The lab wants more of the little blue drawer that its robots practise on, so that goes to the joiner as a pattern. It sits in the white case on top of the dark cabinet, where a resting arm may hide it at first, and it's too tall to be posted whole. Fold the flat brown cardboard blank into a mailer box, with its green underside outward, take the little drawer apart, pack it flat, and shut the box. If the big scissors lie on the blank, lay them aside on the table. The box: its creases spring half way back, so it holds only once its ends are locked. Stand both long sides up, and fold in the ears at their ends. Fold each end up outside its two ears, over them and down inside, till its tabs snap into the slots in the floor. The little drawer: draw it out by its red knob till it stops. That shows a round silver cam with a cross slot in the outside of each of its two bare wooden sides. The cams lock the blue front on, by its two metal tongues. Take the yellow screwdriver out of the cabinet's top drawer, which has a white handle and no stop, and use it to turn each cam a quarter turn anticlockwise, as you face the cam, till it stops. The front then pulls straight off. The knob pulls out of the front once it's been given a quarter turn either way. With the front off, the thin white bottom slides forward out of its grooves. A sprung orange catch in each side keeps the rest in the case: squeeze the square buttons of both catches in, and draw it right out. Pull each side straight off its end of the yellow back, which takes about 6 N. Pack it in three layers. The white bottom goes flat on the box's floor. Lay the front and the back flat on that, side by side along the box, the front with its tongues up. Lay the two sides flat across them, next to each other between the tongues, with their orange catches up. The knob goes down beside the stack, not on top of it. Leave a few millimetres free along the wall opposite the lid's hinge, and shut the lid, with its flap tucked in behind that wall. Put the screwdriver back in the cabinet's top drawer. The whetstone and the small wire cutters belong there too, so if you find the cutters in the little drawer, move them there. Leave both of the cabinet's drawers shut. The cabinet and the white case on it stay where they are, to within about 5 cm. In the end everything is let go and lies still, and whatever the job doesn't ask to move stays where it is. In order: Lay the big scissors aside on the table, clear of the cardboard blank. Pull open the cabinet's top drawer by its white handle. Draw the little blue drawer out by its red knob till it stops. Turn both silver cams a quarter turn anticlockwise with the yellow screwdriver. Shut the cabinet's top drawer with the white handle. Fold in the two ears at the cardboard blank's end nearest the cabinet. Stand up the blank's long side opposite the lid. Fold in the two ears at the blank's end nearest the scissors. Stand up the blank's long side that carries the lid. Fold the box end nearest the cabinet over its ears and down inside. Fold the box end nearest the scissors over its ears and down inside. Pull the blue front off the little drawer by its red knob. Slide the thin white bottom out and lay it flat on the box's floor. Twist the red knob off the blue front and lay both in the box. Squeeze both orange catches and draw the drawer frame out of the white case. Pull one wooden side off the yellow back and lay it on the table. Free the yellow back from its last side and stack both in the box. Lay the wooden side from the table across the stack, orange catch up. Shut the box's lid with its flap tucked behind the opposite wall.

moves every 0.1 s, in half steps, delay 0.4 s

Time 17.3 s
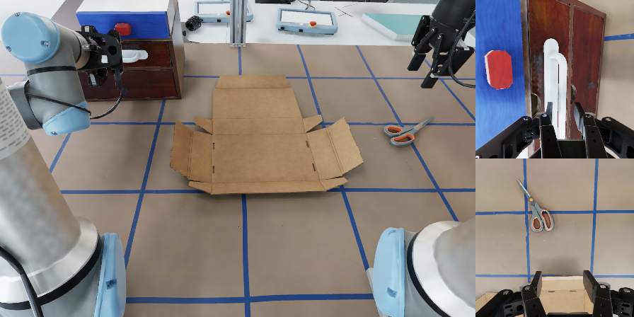C549 R597581385500600500504500400060 L414599428494560580504580440035

L500500502500500500488
L500500502500500500488
L500500502500500500488
hold
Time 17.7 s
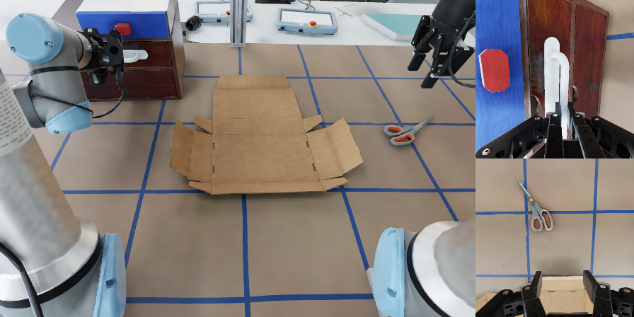C549 R597581385500600500504500400060 L414600429494560580505580440012

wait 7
L502498498
L502498496
L502496490
L502496484
L502494474
L502494468
L502492458
L504492452
L504492434
L506492418
